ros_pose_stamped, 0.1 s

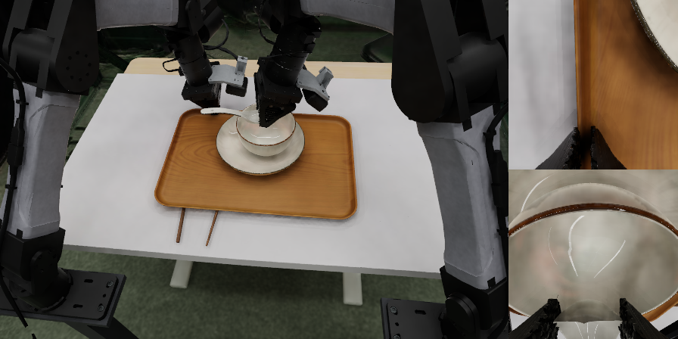R 335 0 99, -10 34 -94, -97 -23 2, 39. L 429 125 25, 2 -17 -99, -100 0 -2, 9. Camera -167 -67 560, 62 12 -78, 11 -99 -6
right_pose: {position: {x: 0.3349, y: -0.0005, z: 0.0986}, orientation: {x: -0.772, y: 0.610, z: 0.145, w: 0.103}}
right_gripper: {position: 0.0394}
left_pose: {position: {x: 0.4285, y: 0.1253, z: 0.0249}, orientation: {x: 0.706, y: -0.703, z: 0.067, w: 0.052}}
left_gripper: {position: 0.0092}

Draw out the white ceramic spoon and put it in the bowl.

right_pose: {position: {x: 0.3355, y: -0.0034, z: 0.0813}, orientation: {x: -0.772, y: 0.609, z: 0.144, w: 0.107}}
right_gripper: {position: 0.0000}
left_gripper: {position: 0.0000}
